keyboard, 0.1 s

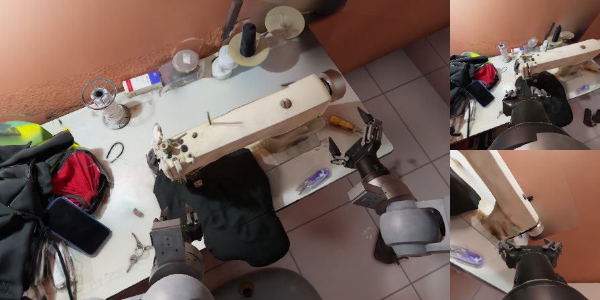R 288 709 313, -16 39 91, 43 -80 42, 101. L -101 667 98, -14 81 57, 98 5 17, 38. Camera 878, 0 95 32, 100 0 0

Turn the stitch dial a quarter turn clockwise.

R> a6 f3 s4 k2 e2 j3 x39
